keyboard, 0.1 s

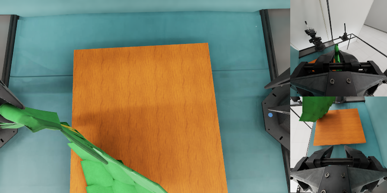R 271 530 150, -74 67 -1, -1 0 100, 41. L -148 250 61, 85 31 -43, -46 3 -89, 11. Camera 781, -1 96 28, 100 1 0

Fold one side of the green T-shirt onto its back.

R> x1 L> d11 f7 w8 x11
